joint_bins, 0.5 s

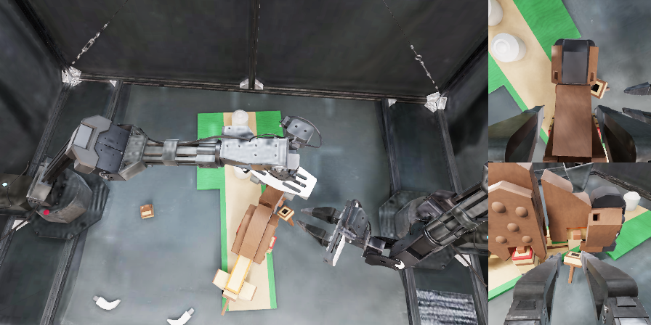R joints 42 0 69 -109 67 161, -22 -150 105, 40 88 -25, 91 -42 -2, 22. L joints -1 40 -49 10 96 -67, 24 -74 174, 17 -5 -98, -40 -92 -2, 50. Camera -260 -17 867, 44 2 -90, 8 -100 1

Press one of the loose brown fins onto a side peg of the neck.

114 46 132 143 74 87 90 129 88 162 120 124 164 177
